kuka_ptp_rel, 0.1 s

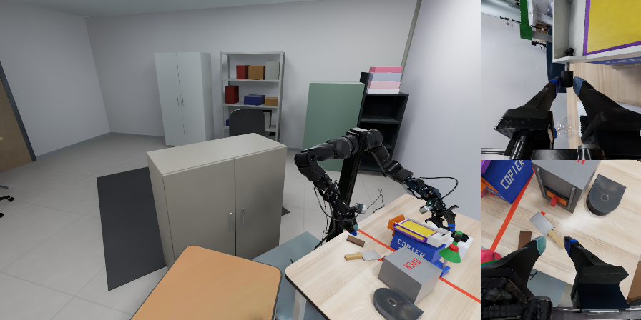R joints 22 90 -84 118 69 -17 6, 205 -221 150, 60 25 -76, 38 -92 0, 30. L joints -34 -29 34 54 50 -15 -31, 442 114 159, 67 -60 -44, -50 7 -86, 21. Camera 590 -1112 843, -76 52 -39, 56 83 0

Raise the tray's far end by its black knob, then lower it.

L: PTP_REL {A1 0.28, A2 -0.43, A3 -0.24, A4 1.25, A5 -0.24, A6 -0.77, A7 0.40}
L: GRIP(15.1)
